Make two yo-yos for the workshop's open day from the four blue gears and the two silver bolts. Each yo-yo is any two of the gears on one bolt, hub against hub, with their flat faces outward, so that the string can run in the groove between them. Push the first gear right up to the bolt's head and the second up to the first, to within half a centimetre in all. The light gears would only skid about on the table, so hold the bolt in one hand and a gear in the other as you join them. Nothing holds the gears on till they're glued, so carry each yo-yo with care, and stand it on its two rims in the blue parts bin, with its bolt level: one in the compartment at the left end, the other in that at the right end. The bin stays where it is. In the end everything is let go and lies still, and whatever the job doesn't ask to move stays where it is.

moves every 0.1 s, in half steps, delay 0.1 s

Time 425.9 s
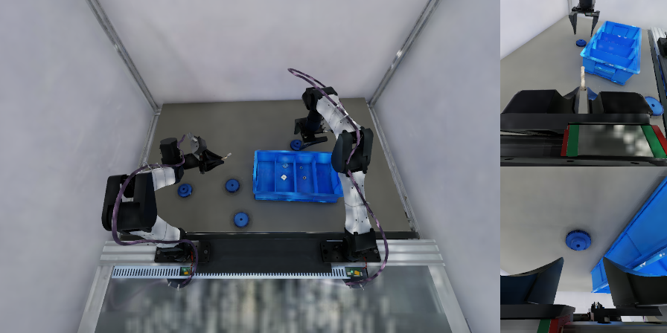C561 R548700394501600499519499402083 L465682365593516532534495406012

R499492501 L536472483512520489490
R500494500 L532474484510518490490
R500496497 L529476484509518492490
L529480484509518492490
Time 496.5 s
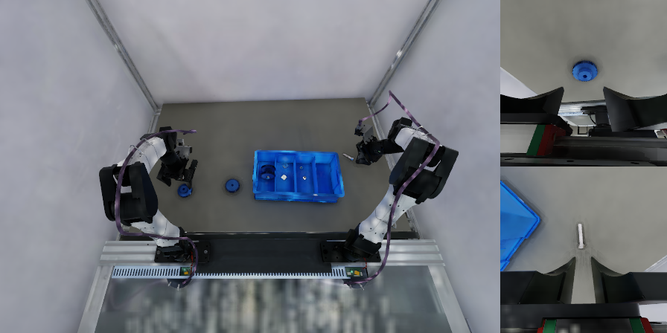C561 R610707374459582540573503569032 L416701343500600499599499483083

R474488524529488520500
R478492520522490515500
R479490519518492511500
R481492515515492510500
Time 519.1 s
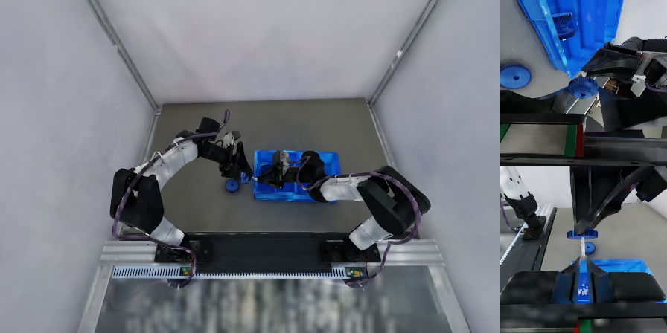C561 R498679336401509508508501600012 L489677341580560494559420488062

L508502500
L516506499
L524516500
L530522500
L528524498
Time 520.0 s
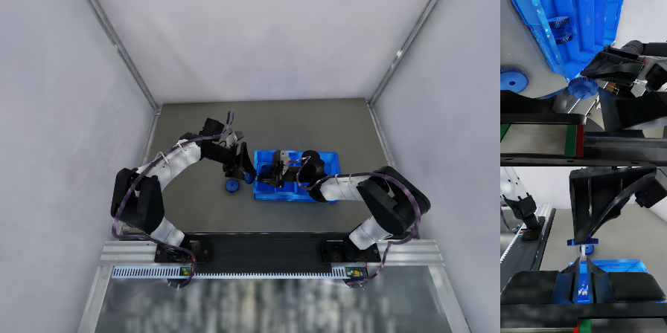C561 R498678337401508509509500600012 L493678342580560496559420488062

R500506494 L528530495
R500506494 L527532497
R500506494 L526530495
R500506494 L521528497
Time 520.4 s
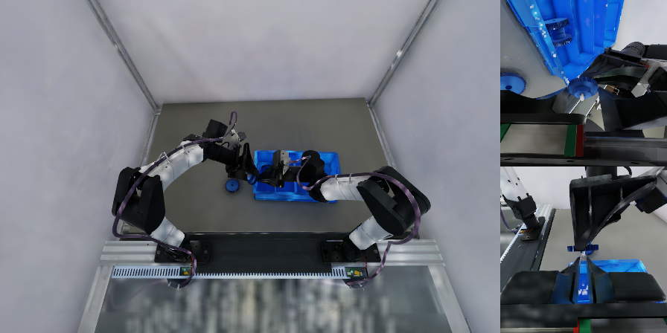C561 R498678337401508509509499600012 L495680342580560496559420487062

R500506494 L516524496
R500506494 L513522496
R502506496 L513522496
R502506496 L513522496
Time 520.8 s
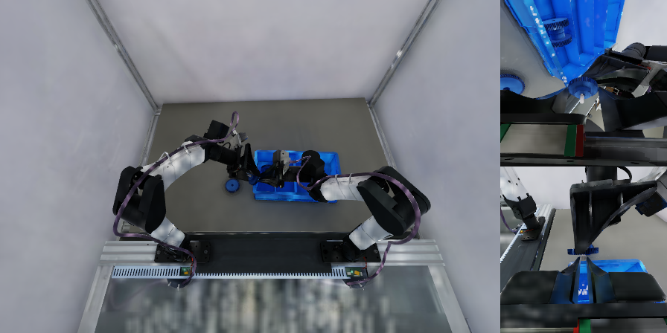C561 R498678337401508509509500600012 L496680341580560496559420488062

R500506497 L511520498
R500506497 L510518496
R500504497 L506512497
L504506499
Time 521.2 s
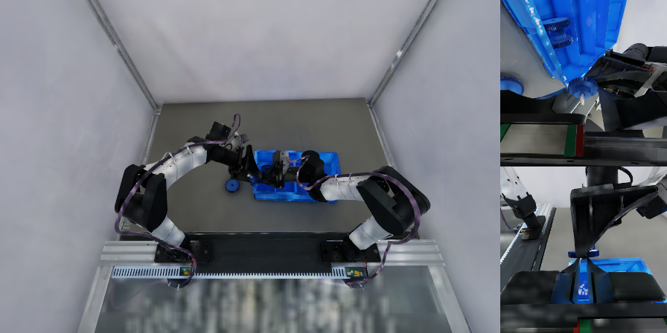C561 R498679337401509509509501600012 L497683341580560495559420488062

R499494499
R497492500
R497492500
R497492500
R497492500
R497492500
R497492500
R497492500 L497494500
R497492500 L494492500
R497492500 L494492500500502500524
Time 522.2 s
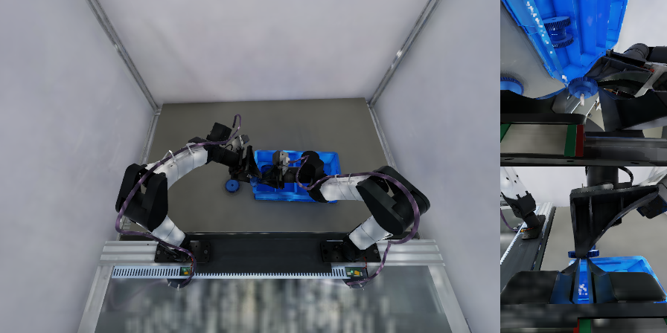C561 R499680337401510509509502600012 L497683341580560495559420489062

R497492500 L494492500500502500524
R499492501 L494492500500502500522
R503498506 L493494498
R505502509 L493494498
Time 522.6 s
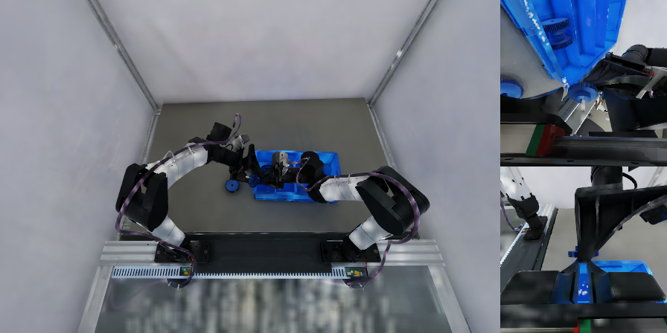C561 R498679335401508507507500600012 L498683341581559495558419488084

R505504509 L493494498
R505504509 L493496498
R504504507 L487492498
R504504504 L482488498
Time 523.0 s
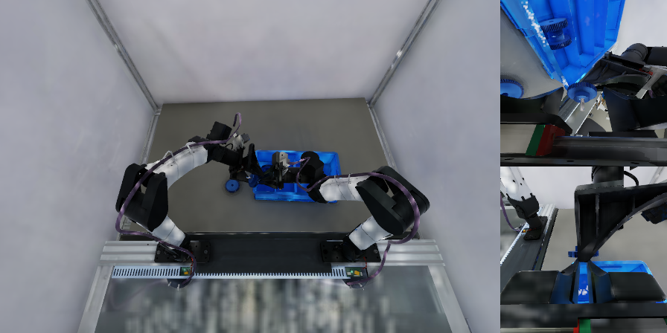C561 R498679335401508507507500600012 L498682341580559494558420487084

R503504503 L459468500
R503504503 L439450505
R501502504 L419434507500496506500
R501500504 L414424501501496510500
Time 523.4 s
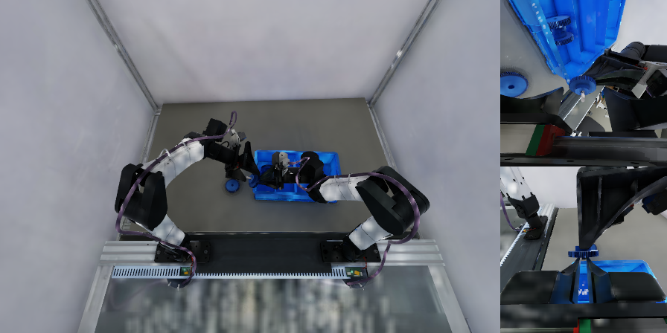C561 R498679335401508507507501600012 L492679343580560494559420488084

L428430490498494524500
R501498504 L440442485494492535500
R501496504 L447464484493488548500
R500496503 L447482487491482558500
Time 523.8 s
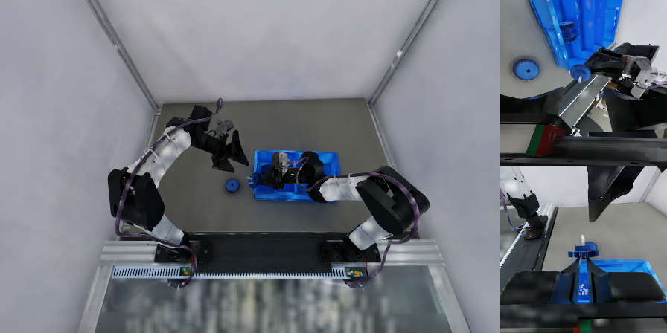C561 R498679335401509507507501600012 L483668346576565497565425489084

R500496503 L447508489489480562500
R499496501 L448528491488478566500
R499496501 L446552495486476567500
R499496501 L445566502486472567500
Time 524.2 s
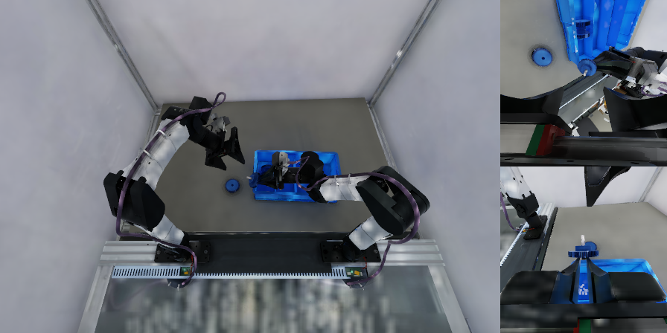C561 R498680336401509507507501600012 L477665346559581500581441494084

L447584505487472569500
L452594509492472568500
L456602511495474565500
L457612510496474561500
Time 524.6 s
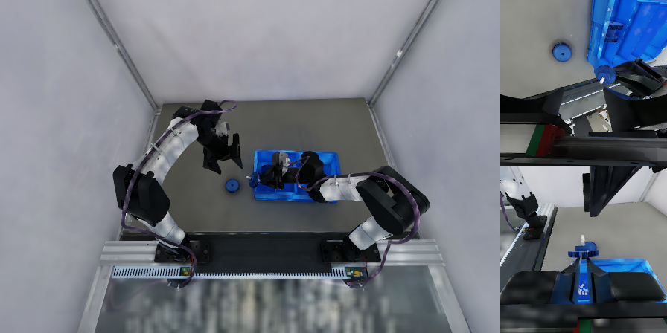C561 R498680336401509507508501600012 L472674346535593499593465504084

L459608511498476554500
L466600513501478545500
L473584515503482538500
L477572513506484533500
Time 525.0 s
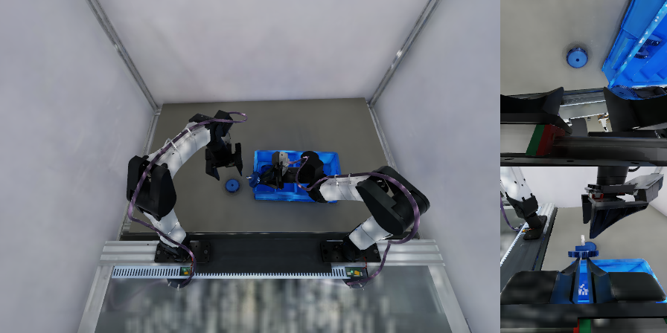C561 R498679336401509507508501600012 L469687346516599497598484512084

L480562511505486528500
L481554506505488526500
L480544505505490523500
L483540502503492521500
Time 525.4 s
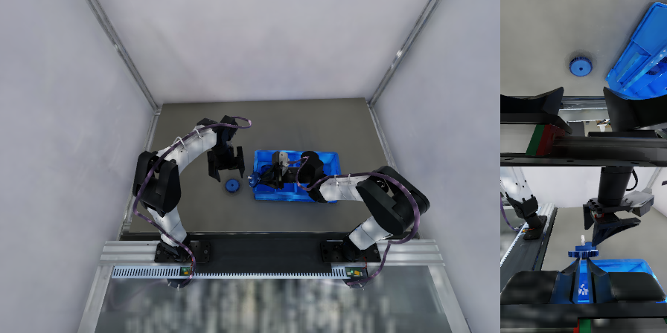C561 R498679336401509507508501600012 L469694347509600498599492515084

L483536499504492519500
L485536498502492517500
L485538498502492517500
L486538497502492517500
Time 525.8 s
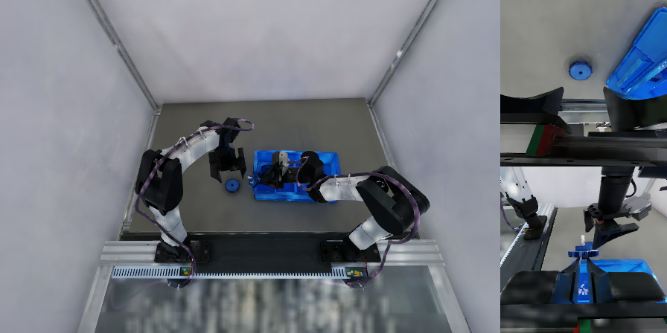C561 R498679336401509507508501600012 L469697347507600498599494516084

L483534497501494516500
L482526495501494516500
L480520496501494516500
L479518495501494516500
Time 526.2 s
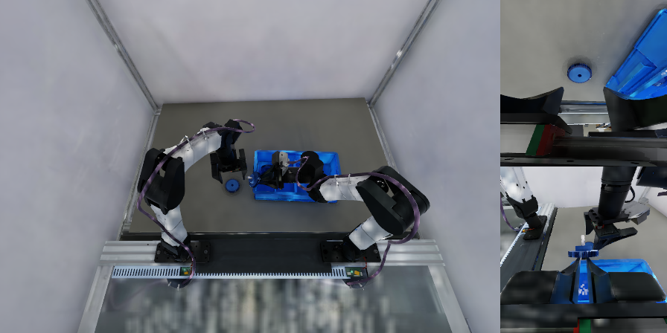C561 R498679336401509507508501600012 L470699348506600498599494516084

L479518495502494514500
L479518495502494514500
L482516495501494513500
L487508498501496510500
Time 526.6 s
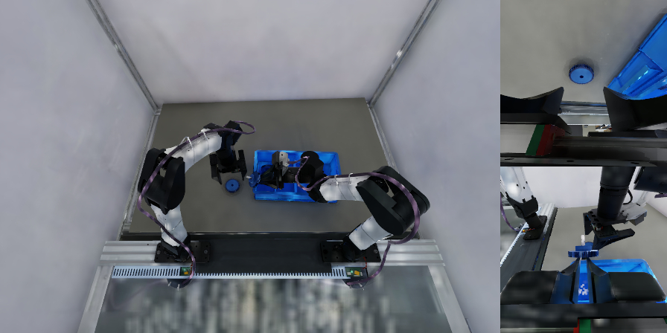C561 R498679336401509507508501600012 L469701347503600498598497517084

L493504501503498506500
L496502501
hold
hold
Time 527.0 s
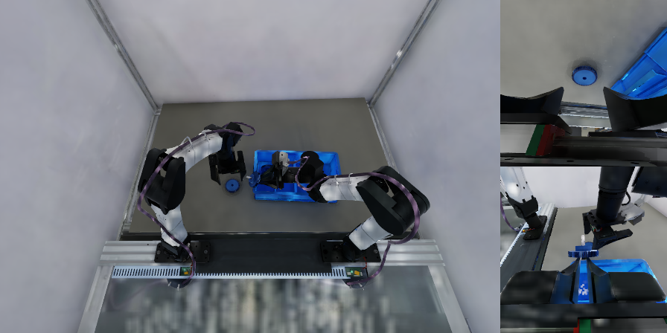C561 R498679336401509507508501600012 L467701347499600499598501519084

hold
hold
L503514497
L506528497
L506526497
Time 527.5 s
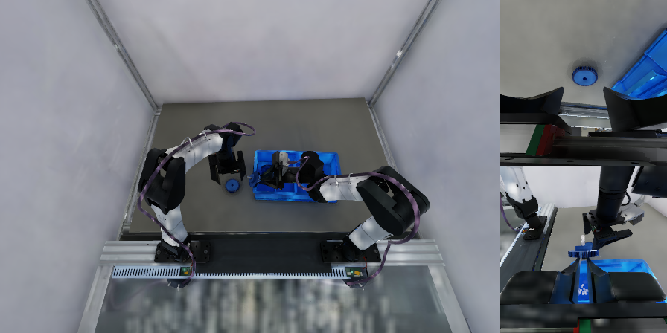C561 R498679336401509507508501600012 L467702347499600499598501519084

L507528499
L507526502
L506526503
L506524503
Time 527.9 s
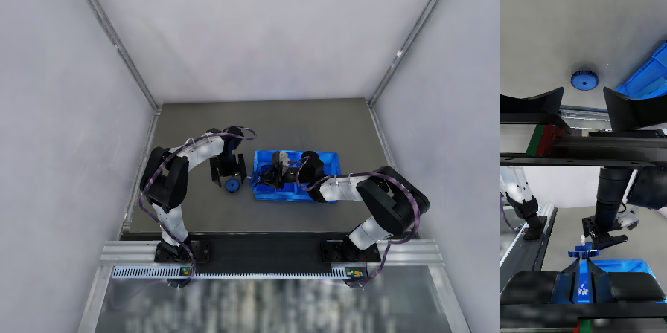C561 R498679336401509507508501600012 L468706346499600499598501518084

L506518503
L506516503
L504516502
L504520502
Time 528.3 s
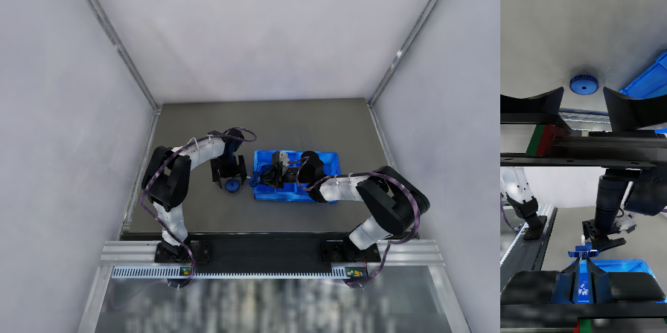C561 R498679336401509507508501600012 L468709346499600499598501518084

L503518500
L503512500
L504504502
L504500502
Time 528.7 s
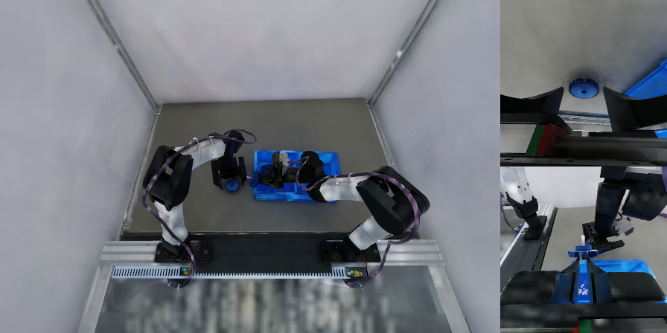C561 R498679336401509507508501600012 L468711346499600499598501518084

hold
hold
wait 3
L500500500499500499460
L500500500500500500460
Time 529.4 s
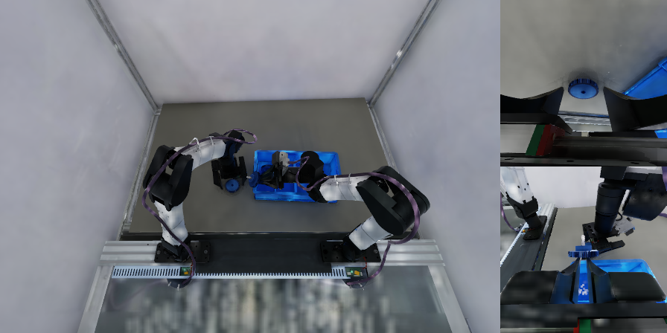C561 R498679336401509507508501600012 L468712347499600499598501519078

L500500500500500500460
L500500500500500500460
L500500500500500500460
L500500500500500500460
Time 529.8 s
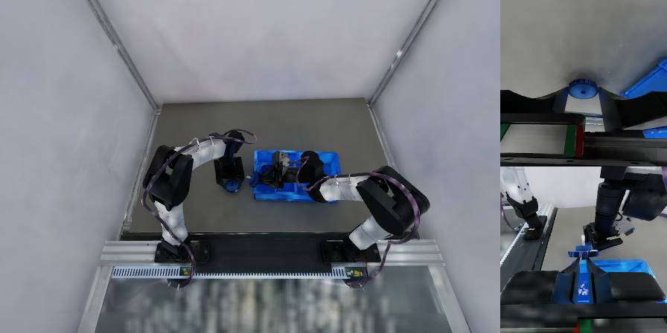C561 R498679336401509507508501600012 L468712347499600499598501519062

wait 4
L500484500
L500470500
L501438499500502494490
L504406502500504489490
L508388500504508475490
L510382499507512461490
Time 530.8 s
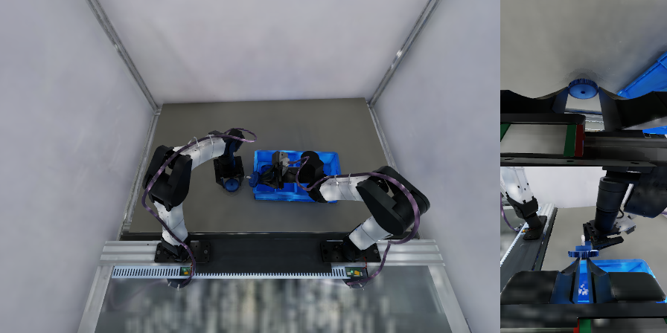C561 R498679336401509507508501600012 L469708346500600498598500518062

L507390490507516452490
L505400490506518448490
L506412486504522445490
L512418481504524442490
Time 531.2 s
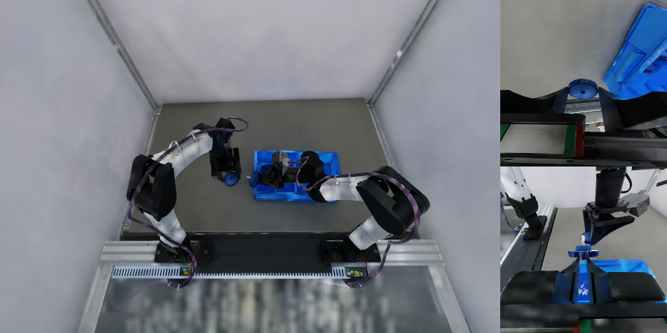C561 R498679336401509507508501600012 L470694347519598502597480513062

L514418476504526442490
L515416475505526441490
L515412475507528439490
L518410475508526438490
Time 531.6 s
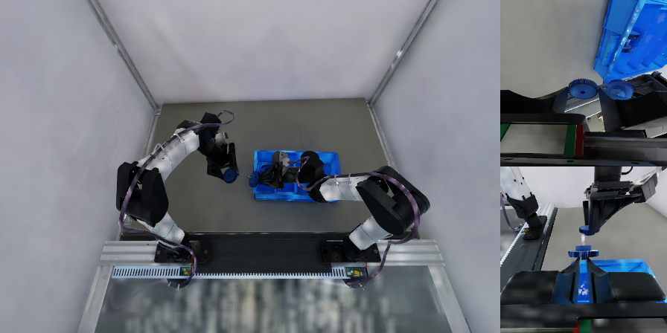C561 R498679336401509507508501600012 L471686346542591501591458505062

L518408475507526437490
L519404477508526435490
L522408477510526437490
L526408481514524438490
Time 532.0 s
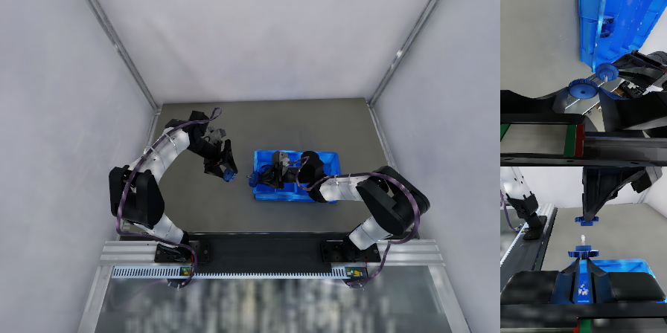C561 R498679336401509507508501600012 L472678344562578496578437498062

L536426486513518450490
L539444492513512461490
L536458494512508472490
L531468498514506476490
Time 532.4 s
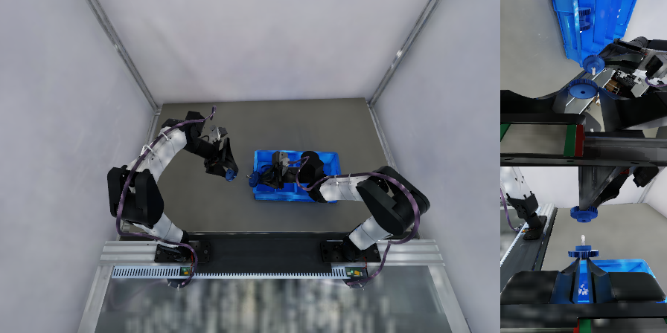C561 R498679336401509507508501600012 L476674343574566492566425493062

L530472494511506479490
L529474493508504482490
L527476494509502483490
L526478495508502485490
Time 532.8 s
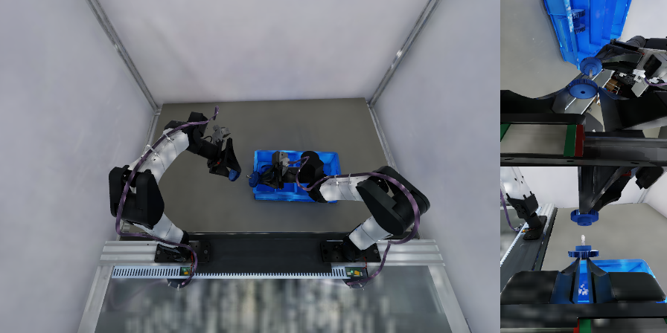C561 R498679336401509507508501600012 L479674343576564492564423491062

L523474495508502485490
L518470499508502485490
L513470499508502485490
L510470496506502486490
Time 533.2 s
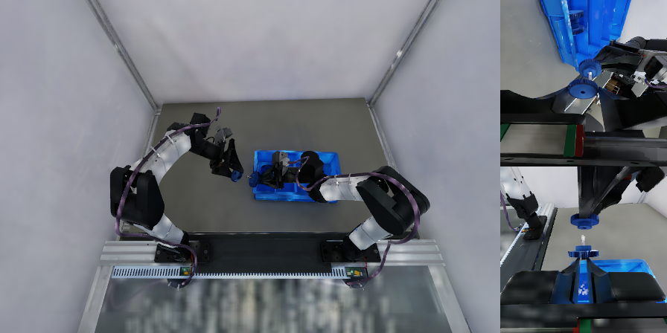C561 R498679336401509507508501600012 L481675343577564493563423490062

L510470493506502486490
L510470493506502486490
L509472495505502487490
L507478496505502490490
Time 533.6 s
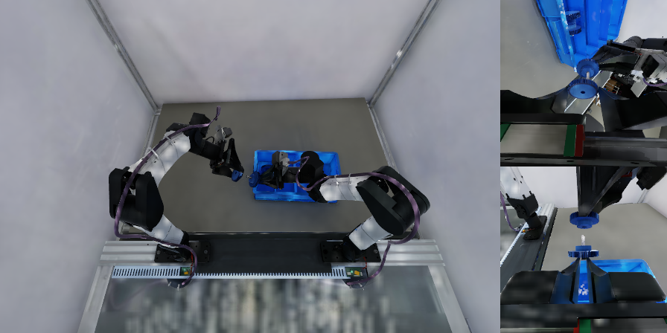C561 R498679336401509507508501600012 L481673342578562494561422489062

L504490499
hold
hold
hold
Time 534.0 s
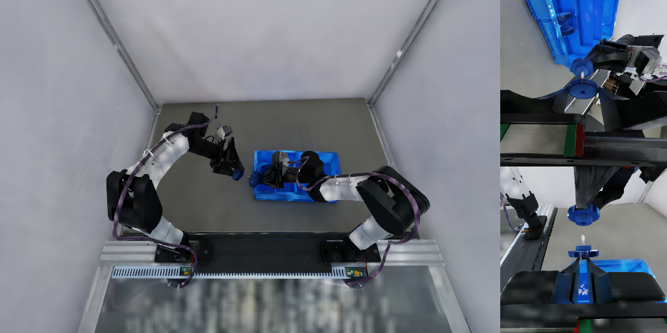C561 R498679336401509508508501600012 L482671342581559494558419488062

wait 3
L504508499
L509512497
L509512497
L511510500
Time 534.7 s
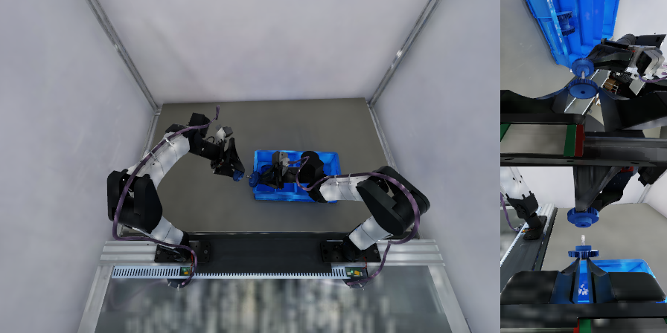C561 R498679336401509508508501600012 L483672341581559493558419488062

L513510502
L513512502
L511512500
L511510503
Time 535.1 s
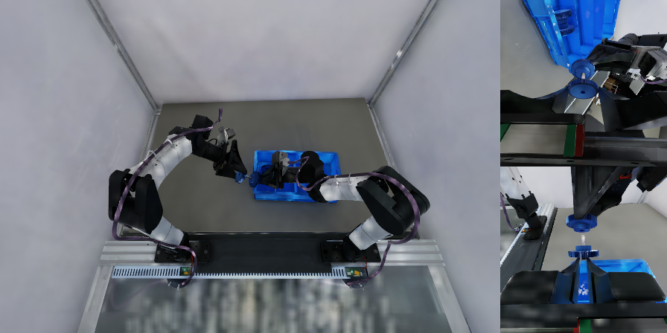C561 R498679336401509508508501600012 L485674341581558493557419488062

L507506505
L504504504
L500502506
L498502504
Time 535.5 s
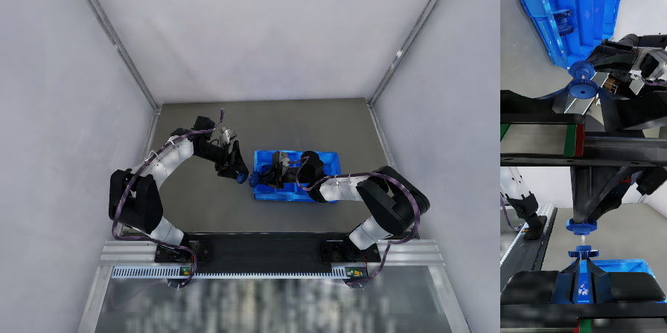C561 R498679336401509508508501600012 L486675341581558493557419488062

L498502504
L498502504
L498502504
L497502503
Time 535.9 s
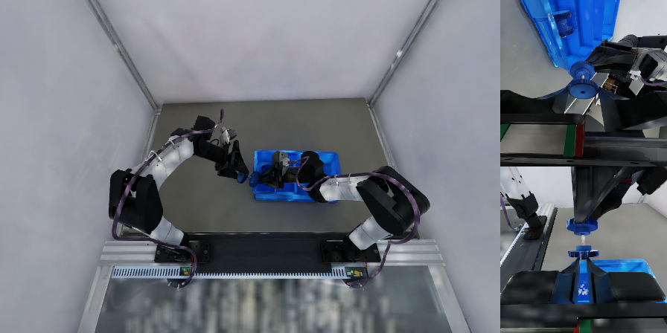C561 R498679336401509508508501600012 L486675341581558493557419488062

hold
hold
hold
hold
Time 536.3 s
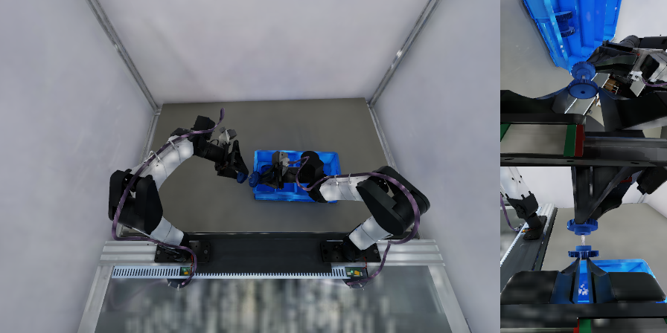C561 R498679336401509508508501600012 L486675341580559494558420488062

hold
L503500500
L506502500
L508504500
L508504500
L507504502
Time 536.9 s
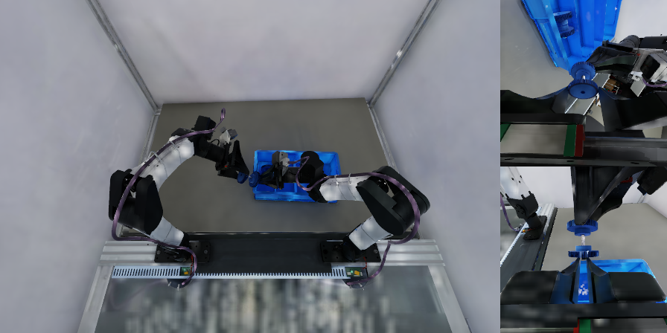C561 R498679336401509508508501600012 L487675341580559494558420487062

L503506500
L503506500
L501504499
L501504499
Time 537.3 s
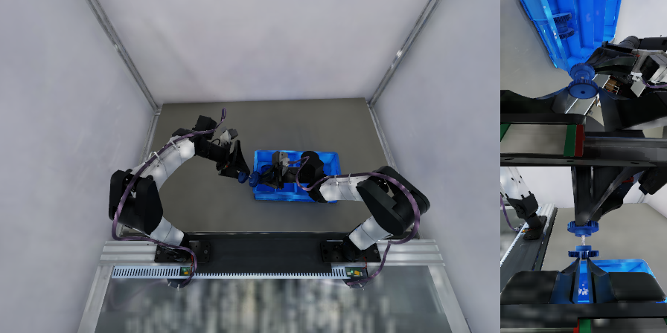C561 R498679336401509508508501600012 L487675341580559494558420487062

L500504500
L499504499
hold
hold
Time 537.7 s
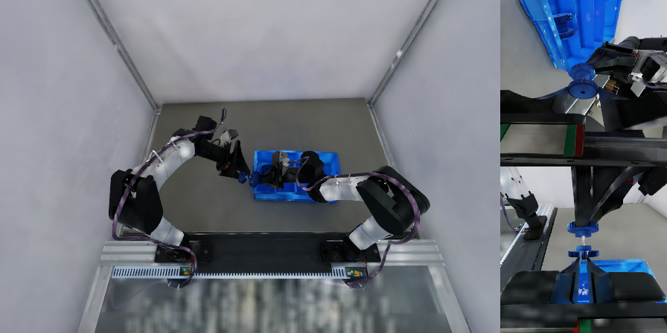C561 R498679336401509508508501600012 L487675341580559494558420487062

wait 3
L506504500
L508506500
L513510499
L517512498
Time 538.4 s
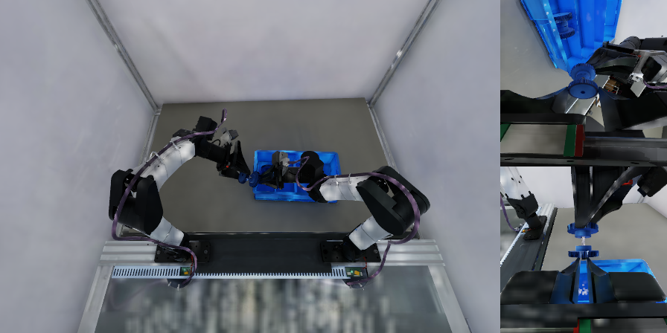C561 R498679336401509508508501600012 L488676341580559494558420487062

L518514499
L517512501
L515514502
L515514502
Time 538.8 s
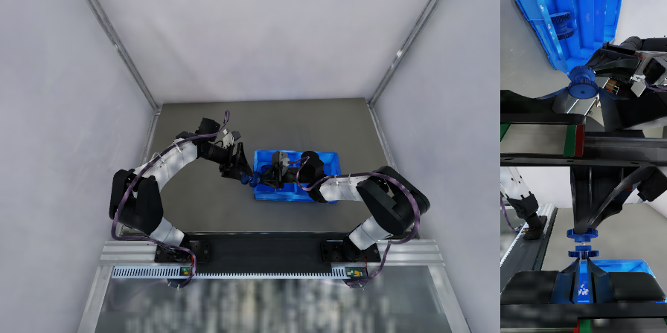C561 R498679336401509507507501600012 L490677341581559494558420487062

L513512502
L510510502
L507508502
L506508500
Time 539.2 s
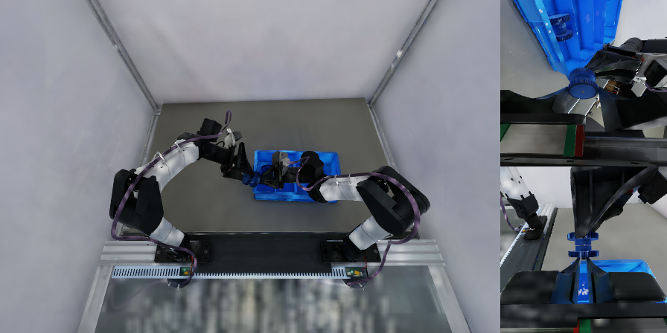C561 R498679336401509507507501600012 L491678341581559495558420487062

L506508500
L506508500
L503508500
L503506500
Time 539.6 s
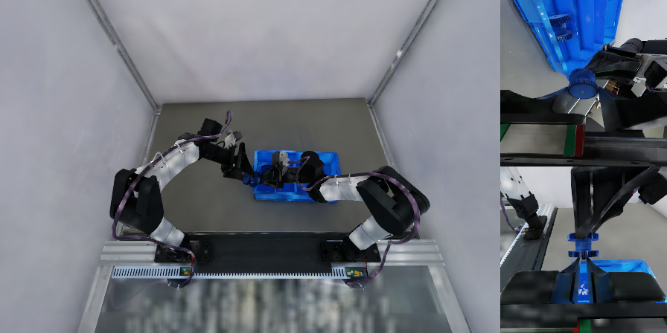C561 R498679336401509507507501600012 L491678341580559495558420487062

L503504500
hold
hold
R500496500
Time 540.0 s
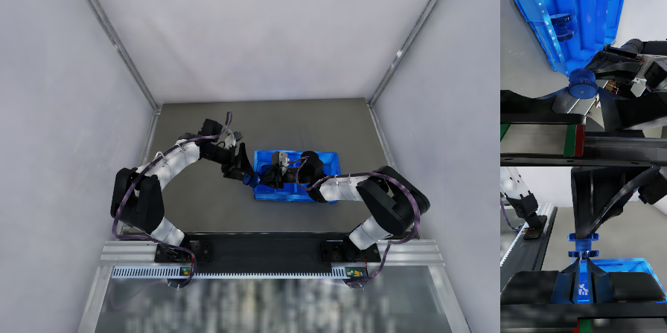C561 R498680336401510508508502600012 L491679341580559494558420488062

R500496500
R500496500
R500496500
R500496500
R500496500
R500496500
R499496501 L497498500
R499496501 L494494500
R499496501 L494494500500500500523
R500496503 L494494500500500500523
R500496503 L494494500500500500522
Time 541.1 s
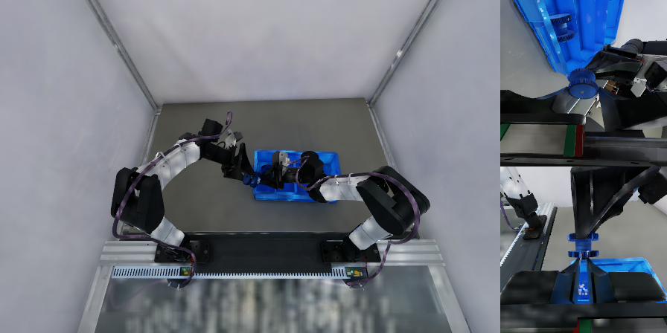C561 R498679336401509508508501600012 L491679341580559494558420488072

R501506499 L493494501
R502512496493500495490 L491492503
R502514496493500495490 L491492503
R502514496493500495490 L491492503
